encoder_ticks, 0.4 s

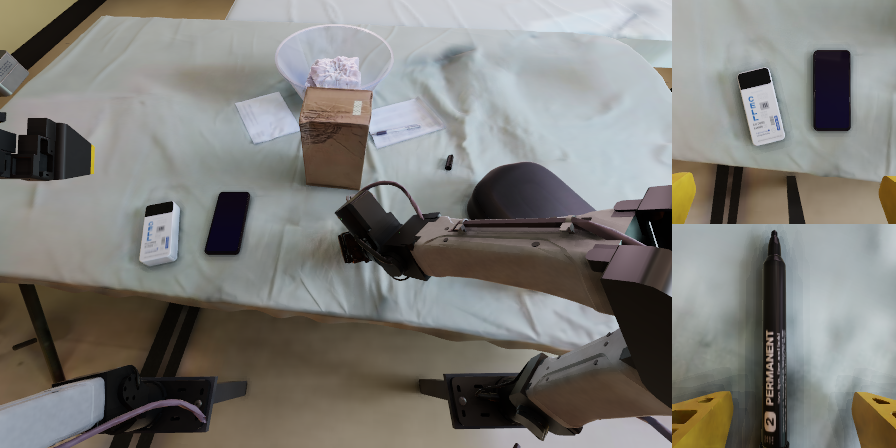R joints 44 103 50 -10 16 24, 304 -74 22, 51 11 -85, 27 -96 3, 59. L joints 12 77 98 -84 7 12, 275 347 314, 45 -3 -89, -3 -100 2, 93. Camera 45 -10 566, 48 -1 -87, -1 -100 0
2553,3217,2621,1929,2235,2327,59,2183,2929,3158,1088,2132,2180,93

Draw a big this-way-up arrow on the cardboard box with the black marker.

2472,2986,2700,1653,2216,2318,60,2183,2929,3158,1088,2132,2180,94
